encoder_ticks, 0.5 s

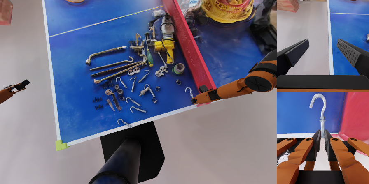R joints 98 -44 -120 -96 44 79 27, 200 -444 73, 1 0 -100, -2 -100 0, 9. L joints -79 -90 104 -101 16 46 -21, 534 384 147, 71 0 -71, 2 -100 2, 72. Torso joints 120. Base. Camera 195 -172 651, 23 -1 -97, -28 -96 -5
3161,1550,680,959,2549,2951,2350,9,1154,1025,3230,904,2228,2573,1810,72,120,0,0,2048

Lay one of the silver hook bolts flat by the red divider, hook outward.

3157,1554,669,973,2549,2930,2336,6,1154,1025,3230,904,2228,2573,1810,72,120,0,0,2048
